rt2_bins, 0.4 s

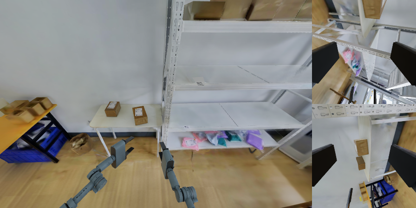R 594 -51 142, 94 22 -27, -29 5 -96, 88. L 632 176 147, 80 -47 -36, 38 -6 92, 88. Base. Camera 168 -1 883, 80 -1 -61, 0 -100 1

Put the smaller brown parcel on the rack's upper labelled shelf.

0 128 128 128 128 128 128 1 128 128 128 128 128 128 4 142 137 129
